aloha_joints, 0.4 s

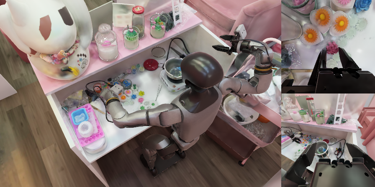R joints 40 -62 -106 -23 82 74 49, 165 -280 331, 88 36 -31, 36 -93 -5, 82. L joints -59 68 -65 20 -26 31 -59, 306 232 15, 11 -26 -96, -90 -43 1, 30. Camera -235 423 1005, 45 -30 -84, -55 -84 1
[-1.026, 1.190, -1.141, 0.342, -0.450, 0.535, -1.036, 0.36, 0.699, -1.079, -1.852, -0.402, 1.437, 1.291, 0.854, 1.00]

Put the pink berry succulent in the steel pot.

[-1.097, 1.236, -1.129, 0.227, -0.469, 0.639, -1.082, 0.00, 0.699, -1.079, -1.852, -0.402, 1.437, 1.291, 0.854, 1.00]
